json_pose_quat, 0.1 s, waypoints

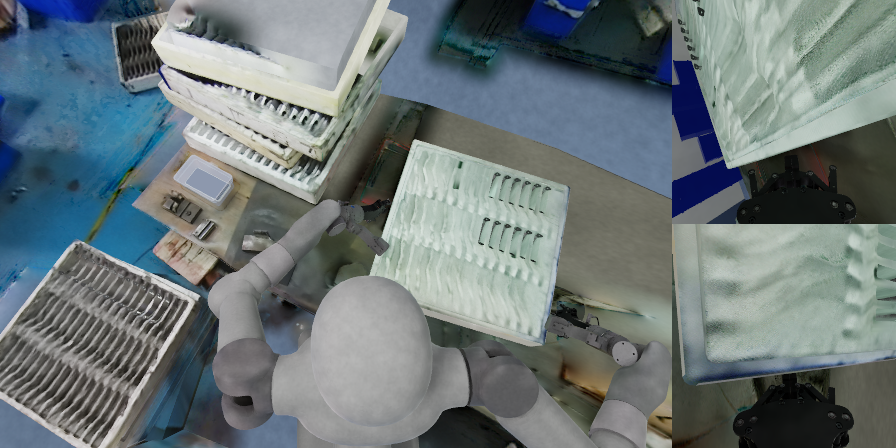R 154 -577 68, 49 26 -83, 86 -28 42, 0. L 510 -101 79, 35 -69 -64, -36 53 -77, 0. Camera 11 49 1256, 36 1 -93, -3 -100 -2
{"right": {"position": [0.154, -0.577, 0.068], "rotation": [0.053, 0.749, 0.596, 0.283], "gripper": 0.000}, "left": {"position": [0.510, -0.101, 0.079], "rotation": [0.081, -0.248, 0.870, -0.418], "gripper": 0.000}}

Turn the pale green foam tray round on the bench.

{"right": {"position": [0.142, -0.552, 0.067], "rotation": [0.055, 0.750, 0.596, 0.283]}, "left": {"position": [0.511, -0.110, 0.077], "rotation": [0.085, -0.249, 0.869, -0.419]}}
